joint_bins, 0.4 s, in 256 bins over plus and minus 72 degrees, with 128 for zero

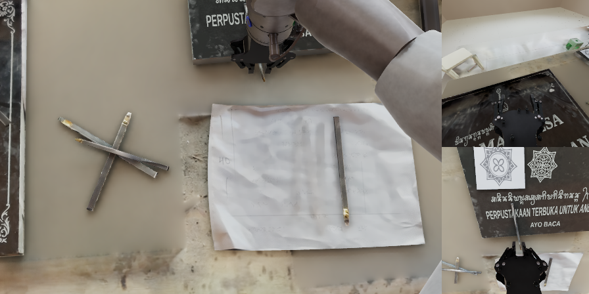R joints 72 46 -90 -79 148 51 -66, 455 -256 31, 0 0 -100, -5 -100 0, 16. L joints 7 20 -20 -117 3 54 -41, 475 342 138, 80 -20 -57, -26 -96 -2, 70. Camera 150 -172 757, 24 -3 -97, -6 -100 1

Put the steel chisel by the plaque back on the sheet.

128 128 128 128 124 132 131 63 128 128 128 128 128 128 128 255
